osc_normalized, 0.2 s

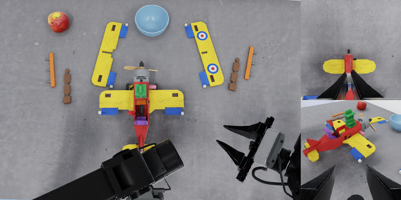R 261 -196 165, 50 78 -37, 84 -54 0, 42. L 194 18 118, 18 0 -98, -1 100 0, 6. Camera 145 -8 766, 32 0 -95, 1 -100 0

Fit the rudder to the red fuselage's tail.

[0.000, 0.000, 0.000, 0.000, 0.000, 0.000, 0.09, 0.023, -0.002, 0.003, 0.005, -0.001, 0.000, 1.00]
